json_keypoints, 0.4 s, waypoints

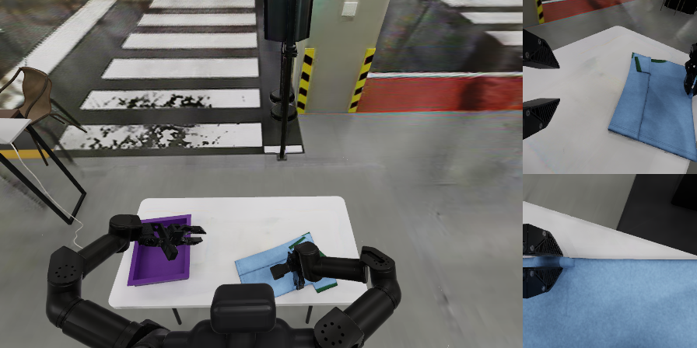R 316 -233 26, -16 -5 -99, 93 32 -17, 12. L 475 199 225, 30 -72 -63, -47 46 -75, 35. Camera -105 -48 1313, 65 -2 -76, -2 -100 0
{"right": {"points": [335.0, -226.8, 143.9, 300.6, -237.9, 28.3, 330.4, -227.8, 22.9]}, "left": {"points": [439.7, 285.3, 300.7, 462.2, 212.1, 204.3, 488.4, 186.5, 245.6]}}

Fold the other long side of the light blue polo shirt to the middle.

{"right": {"points": [376.5, -213.4, 194.3, 337.7, -226.3, 81.0, 356.0, -219.9, 75.8]}, "left": {"points": [439.9, 285.3, 300.9, 462.0, 212.3, 204.0, 488.7, 186.2, 246.1]}}
